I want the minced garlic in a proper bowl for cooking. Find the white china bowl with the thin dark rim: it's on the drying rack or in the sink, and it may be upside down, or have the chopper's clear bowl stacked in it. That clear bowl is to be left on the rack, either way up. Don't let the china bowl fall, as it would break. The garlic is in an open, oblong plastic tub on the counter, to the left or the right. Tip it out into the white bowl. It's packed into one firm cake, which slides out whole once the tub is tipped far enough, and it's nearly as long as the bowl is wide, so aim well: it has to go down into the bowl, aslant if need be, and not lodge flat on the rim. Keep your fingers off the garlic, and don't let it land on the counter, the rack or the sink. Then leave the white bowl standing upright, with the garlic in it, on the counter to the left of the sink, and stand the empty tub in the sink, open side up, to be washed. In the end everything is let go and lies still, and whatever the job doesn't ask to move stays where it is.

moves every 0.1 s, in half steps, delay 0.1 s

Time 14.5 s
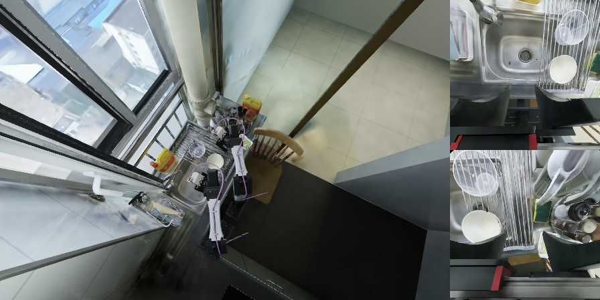C572 R502798366455579542555488582086 L470788296445578529541495591054

R611522500551500504500 L534540624505492491490
R608526501551500504500 L530554603505494491494
R591530502540498503500 L521560570505496496500
R576534505530498504500 L513560549505498499500
R551534511518496506500 L507546527
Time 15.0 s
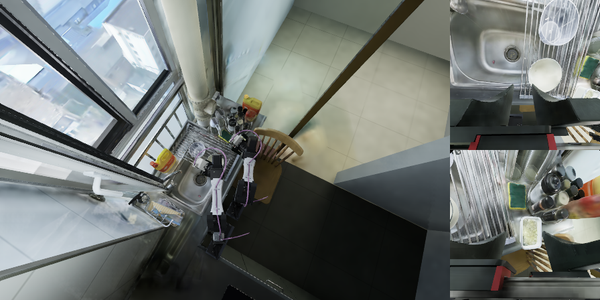C572 R527806368459561568562463569086 L476799317449581528538492592042

R539542513505496507500 L503546506
R523540511498494508500 L503542499
R516528512499496506500 L501534498
R511506513503496502500 L502524501
R508492514506496501500 L502520501
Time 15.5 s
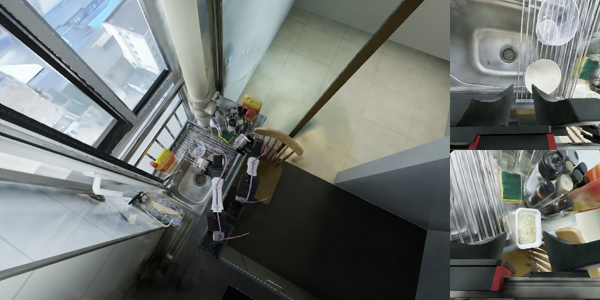C572 R533815369458559569564466569086 L476804319449581529537490592042

R509486512507496500500 L502518501
R509486512507496500500 L502518501
R509486512507498500500 L502518501
R509486512507498500500 L502516501
R507486511507498500500 L500510500
